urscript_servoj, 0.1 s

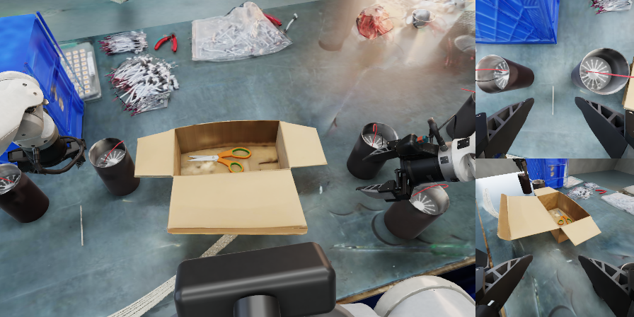R joints -123 -26 132 -109 29 29 73, 345 -320 229, 36 63 -68, 87 -50 0, 82. L joints -36 -35 50 -87 -158 48 52, 479 380 202, 19 14 -97, 19 -98 -10, 72. Camera -4 21 849, 57 -8 -82, -14 -99 0
servoj([-2.1423, -0.4465, 2.3044, -1.9053, 0.5099, 0.5010, 1.2822]) # right
rq_move(0) # right
servoj([-0.6316, -0.6134, 0.8738, -1.5120, -2.7514, 0.8456, 0.8993]) # left
rq_move(32) # left

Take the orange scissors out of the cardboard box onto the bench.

servoj([-2.0757, -0.2054, 2.0881, -1.7734, 0.5714, 0.3898, 1.2622]) # right
